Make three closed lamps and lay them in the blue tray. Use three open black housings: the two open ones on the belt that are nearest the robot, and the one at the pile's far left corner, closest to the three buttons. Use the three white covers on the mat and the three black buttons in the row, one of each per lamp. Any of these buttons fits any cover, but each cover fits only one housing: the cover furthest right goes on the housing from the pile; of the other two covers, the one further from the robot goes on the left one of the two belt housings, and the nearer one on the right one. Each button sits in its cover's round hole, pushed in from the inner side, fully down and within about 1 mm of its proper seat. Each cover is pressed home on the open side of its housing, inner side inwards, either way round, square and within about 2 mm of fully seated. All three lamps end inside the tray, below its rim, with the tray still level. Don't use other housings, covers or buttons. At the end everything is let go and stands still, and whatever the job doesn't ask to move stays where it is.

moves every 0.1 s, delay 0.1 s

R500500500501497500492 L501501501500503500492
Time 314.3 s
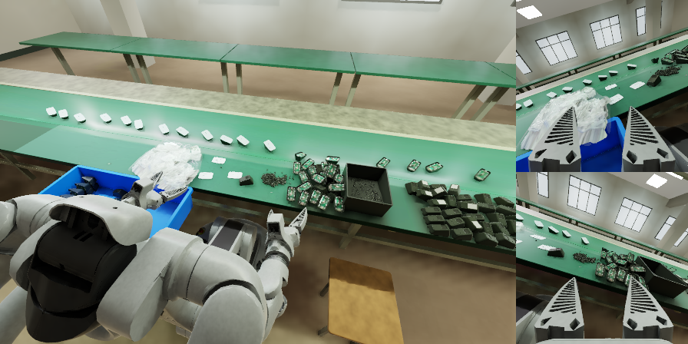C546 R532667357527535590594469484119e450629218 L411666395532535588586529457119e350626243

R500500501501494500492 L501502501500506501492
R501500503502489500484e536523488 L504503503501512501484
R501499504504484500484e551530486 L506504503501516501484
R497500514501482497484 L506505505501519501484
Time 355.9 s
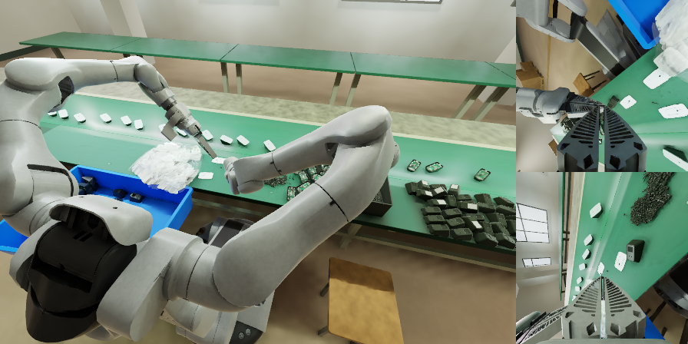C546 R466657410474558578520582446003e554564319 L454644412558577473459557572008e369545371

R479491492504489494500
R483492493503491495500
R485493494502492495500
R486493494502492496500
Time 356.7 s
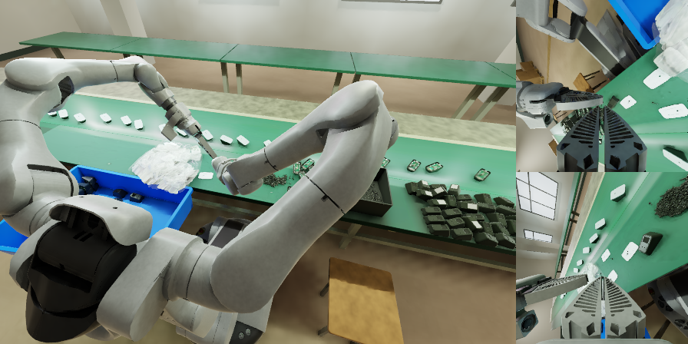C546 R456653405465557574541581458003e549553319 L454644412558577473459557572008e369545371

R493497497501497498500
R492496497502496499500
R491494498502496499500
R493497497501497499500
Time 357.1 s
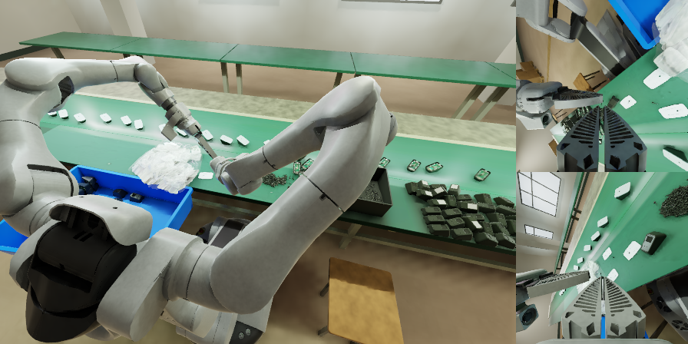C546 R454653404464557574544580460003e548551319 L454644412558577473459557572008e369545371

R495498498
R495498499
R497499499
R497499499
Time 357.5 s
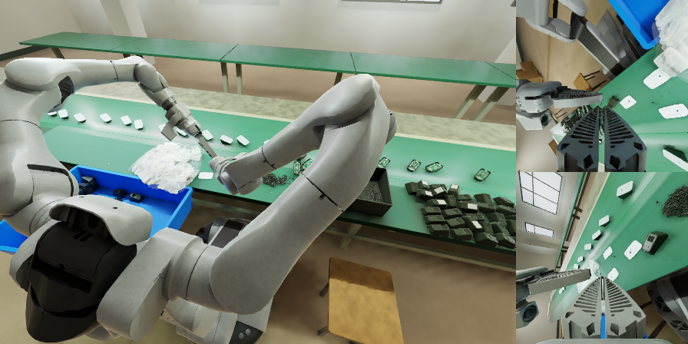C546 R453652404463557574546580461003e547551319 L454644412558577473459557572008e369545371

R497498499
R498499499
R498499499
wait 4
L502501500
L503503499
L506507497
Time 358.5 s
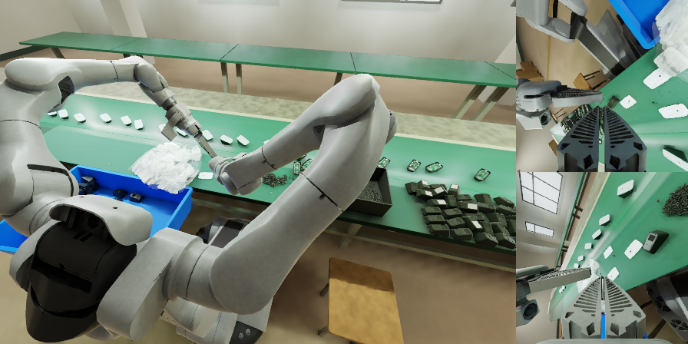C546 R453652403463557573546580462003e547551319 L455644412559577473459556571008e369546371

L507508496
L506506497
L506505497
L506504497
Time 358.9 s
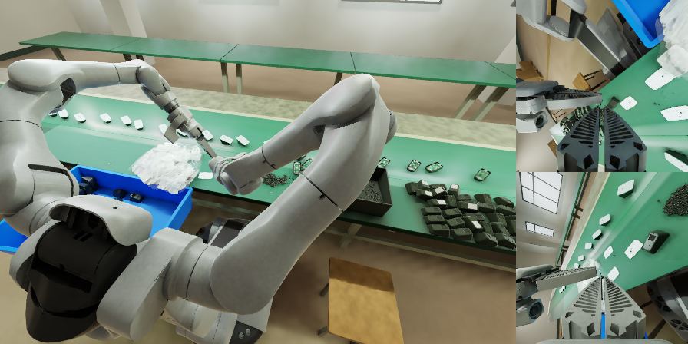C546 R453652403462557573546580462003e547551319 L456647411558577473458556571008e369546372

L505504497
L505504498
L504503498
L503502498
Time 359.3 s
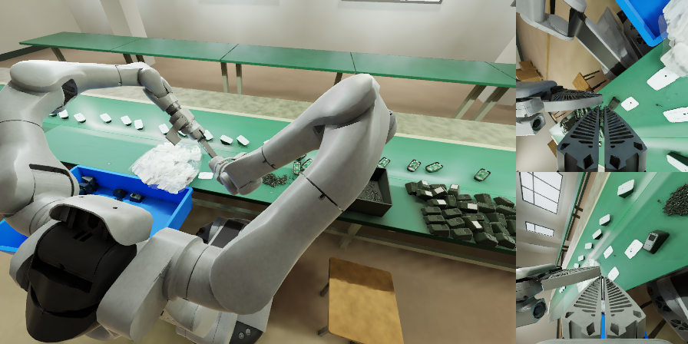C546 R453652403462557573546580462003e547551319 L458648411558577473458556571008e369547372

L502502497
L501501498
L501501498
L501500499
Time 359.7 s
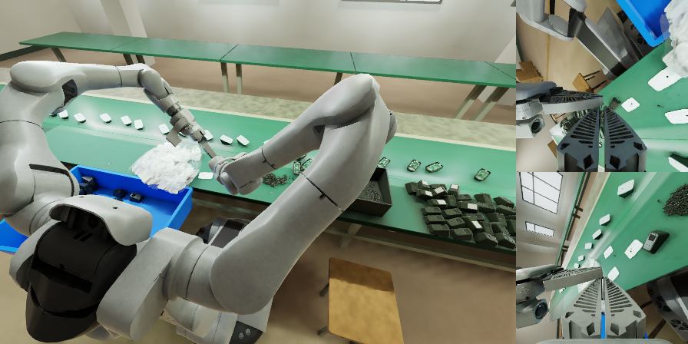C546 R453652403462557573546580462003e547551319 L458649410558577473459556571008e369547372

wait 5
L500499500
L499499500
L499499500500501499495
L499499500500501500495
hold
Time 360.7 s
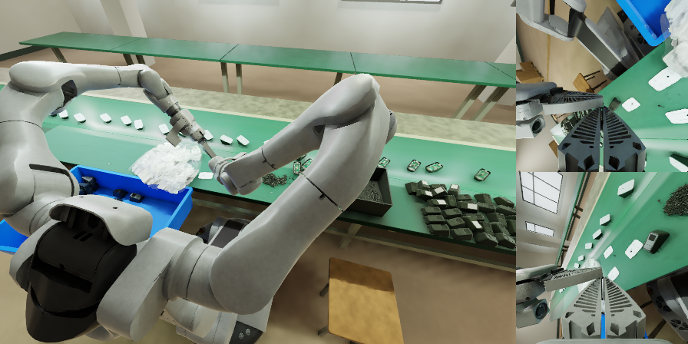C546 R452652404462556573546580462003e547551319 L458649410559576473459557572002e369547372

hold
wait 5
R500501500500500500514
R500501500500500500507
hold
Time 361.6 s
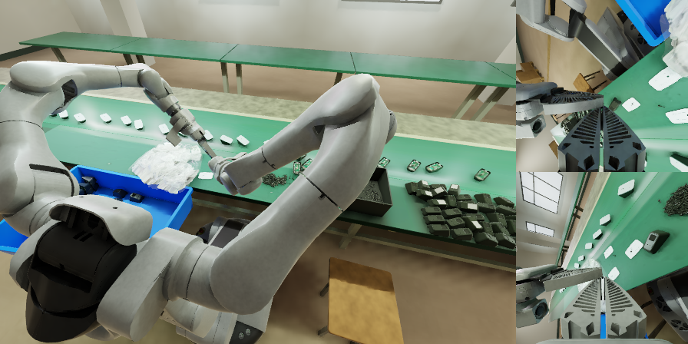C546 R452652404462556573546580462009e547551319 L458649410558576473460557572002e369547372

hold
hold
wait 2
R502497497
R504494493
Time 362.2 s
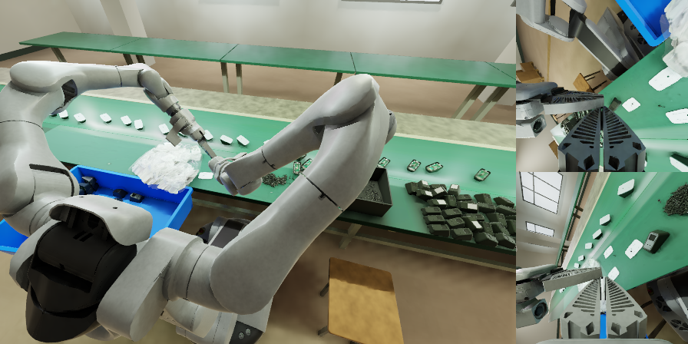C546 R452652403462556573546580462009e548550319 L458649410558576473460557572002e369547372

R508491489499502501508
R509489486498504502508
R511493491496510505506
R509494498496514507500
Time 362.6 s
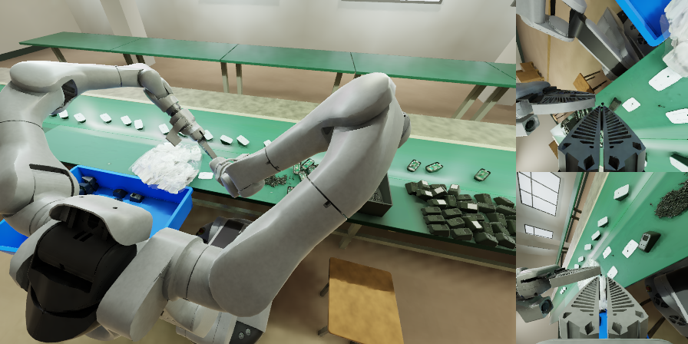C546 R455649400464557574542580458015e550550316 L458649410558576473460557572002e369547372

R508501501495516508500
R508505502494516508500
R509507503494516508500e493521522 L499504505501500501500
R509506504494517508500 L498508510503500503500
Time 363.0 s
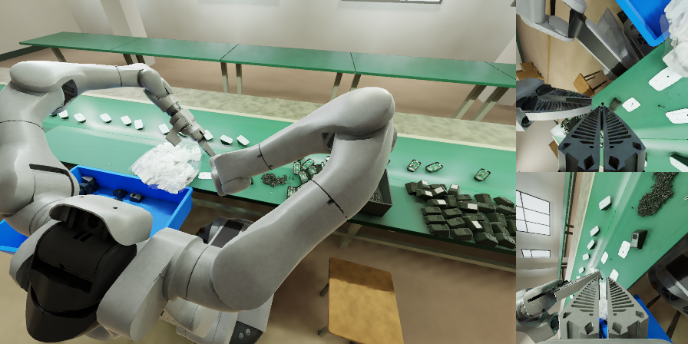C546 R458647401475559577523581446016e550557321 L458649410558577473459556572002e370547372

R506505504494516508500 L496515520505500506500
R506505504494516507500 L495520527507500509500
R504504503496510505500 L497516519505500506500
R502502503498508504500 L496516518505501507500
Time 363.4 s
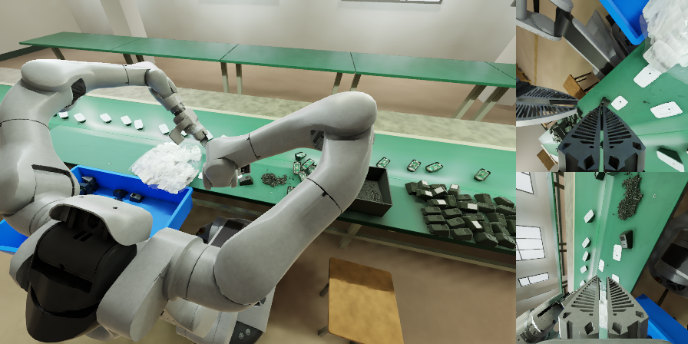C546 R461648402485562577503578437016e546562328 L456654417552582478455548575002e374547374

R504502502497510505500e491492505 L494520525506501509500
R501500504497510506500e490490504 L494521527506501509500
R501498504498506504500 L496516516504500506500
R502499503498505503500 L497513512503500504500
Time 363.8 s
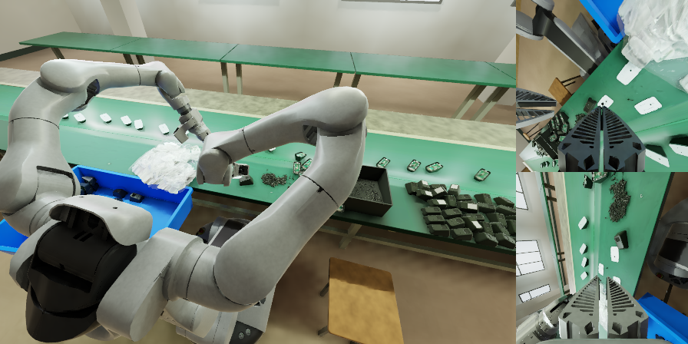C546 R462649404491565576489575435016e542561331 L454661427542590485451536580002e384548376

R502501501498506503500 L497511512503500504500
R500498502499506503500 L497511513503500504500
R499498502499504502500 L498509511503500504500
R499498503499503502500 L498508509502500503500
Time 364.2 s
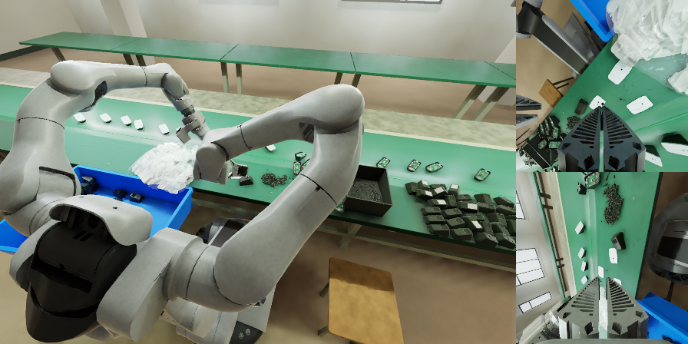C546 R463650404494567574482573434016e541560331 L453665432537592489450530581002e388549377

R500498502499503502500 L498507507502500502500
R500498501500503502500 L498506505501500502500
R499498501 L499505504
R499499501499502502500 L499504503501500501500
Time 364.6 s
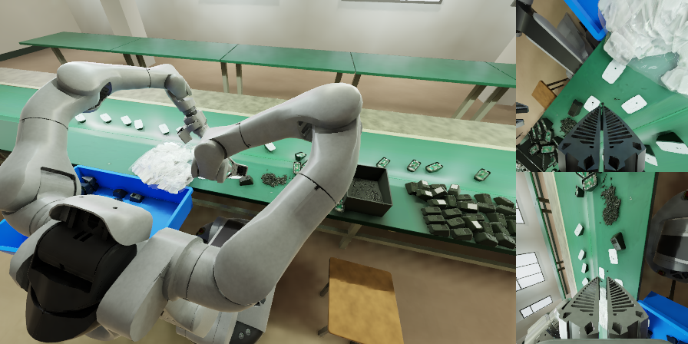C546 R464649405496567574479572434016e540559332 L452667435534594492449526582002e390550377

R500500501499502502500 L499504503
L500503503501500501500e508500500
R500499500499502501500 L500503502e509500499
L504498501
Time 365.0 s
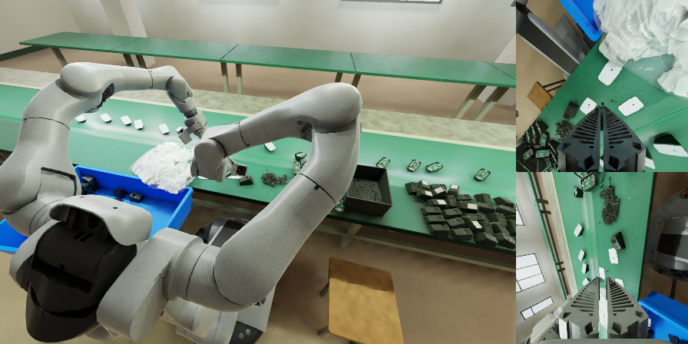C546 R464650405496568574477571434016e540559332 L450669436531595493448523582002e392551377

R499498502 L504497501
L503497500
L503498499
L502498499
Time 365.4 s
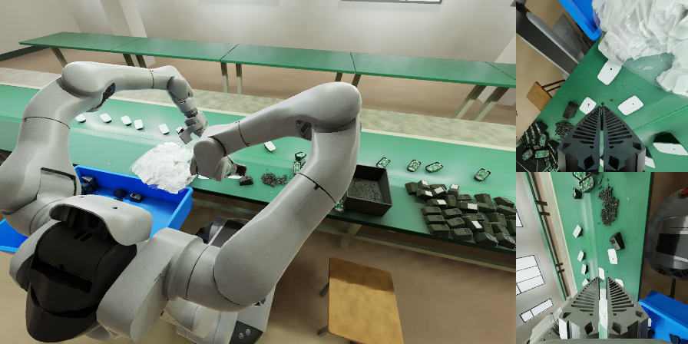C546 R464649405497568573476571434016e540559332 L451669437532595493448523582002e393551377

L502498500
hold
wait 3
R501500501499505502500 L498509512503500504500
R503501502497509505500 L494517524506500508500
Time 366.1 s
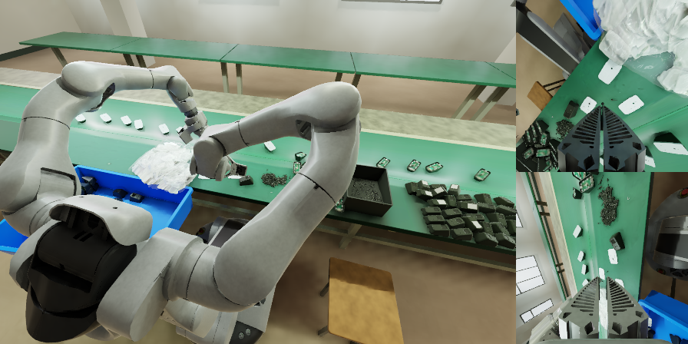C546 R464649405497568573474570433016e539559332 L451669437532595494448523582002e394551377

R503500504497510506500 L491525528507500510500
R505501504496513506500 L490526528507500510500
R506501505496515507500 L490527528507501511500
R503499505498510505500 L492519518505501508500
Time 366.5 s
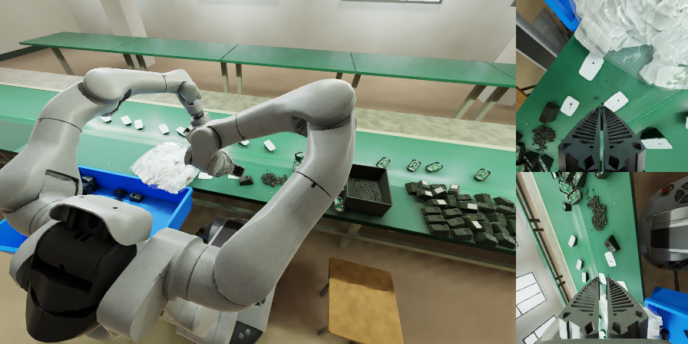C546 R466650406503572569458563435016e537558333 L449676449521598504446508584002e403556378

R504500504497510505500 L495514510503500505500
R506502504495514507500 L494511511503500504500
R506501506495517508500 L495509507502500503500
R506501506495517508500 L497505502
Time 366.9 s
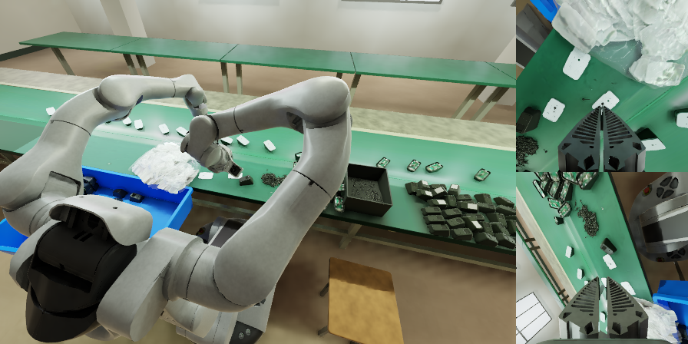C546 R468650408509577563441555441016e536557334 L448680454514599508446501584002e409560379

R508503507496515507500 L498503500
R512505509496515507500e497494499 L499503499
R520513512496511505500e503500498 L499502499
R525514518499506503500 L499502499
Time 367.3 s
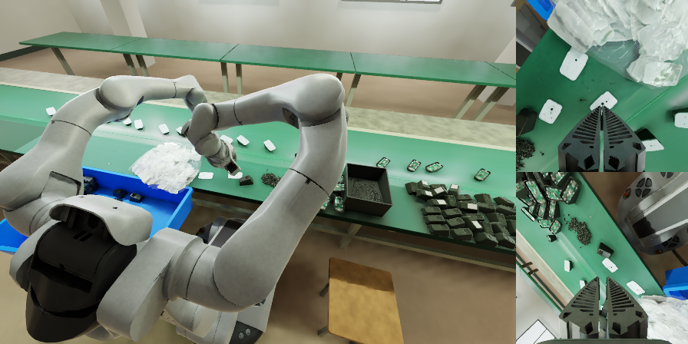C546 R472652411513582556424544452016e534557335 L447681455514599509446500584002e409561379

R522514513499503501500 L499502499
R523517511
R526519516
R531523517
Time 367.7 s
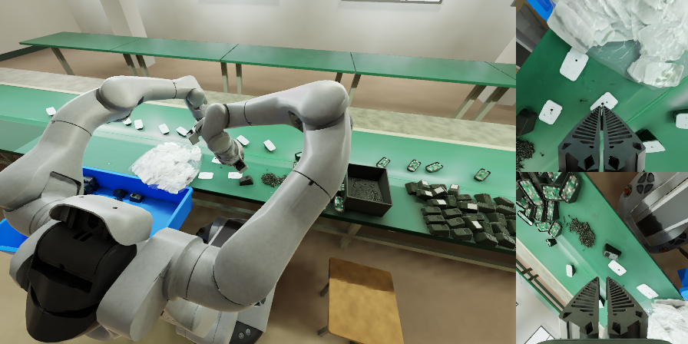C546 R480656418513582555422543455016e538560334 L447681454513599509446500584002e409561379

R521517509
R521517508
R525519513
R531523516
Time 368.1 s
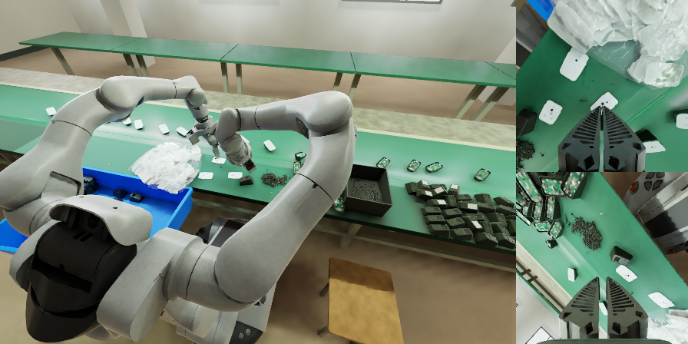C546 R488662424513582555422543455016e541565333 L447681454513599509446500584002e409561379

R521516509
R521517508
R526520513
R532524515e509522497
